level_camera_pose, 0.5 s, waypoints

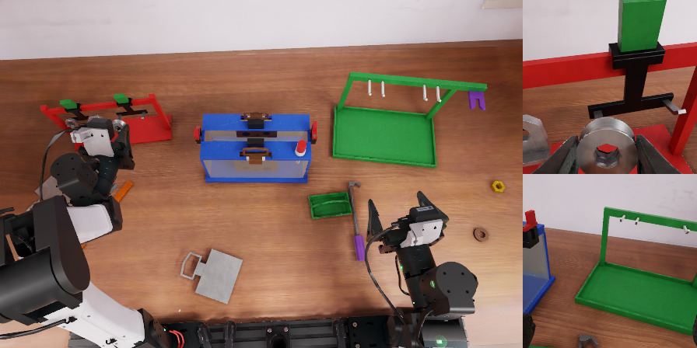R 258 630 181, -13 12 98, 98 -10 14, 91. L -332 687 371, 6 21 98, 100 1 -6, 33. Camera 797, 0 94 35, 100 0 0
R565658295487512598598490514091 L417672343506521598600501494033

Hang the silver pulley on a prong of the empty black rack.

R565657295487512598598490514091 L418672342503521598600501497000
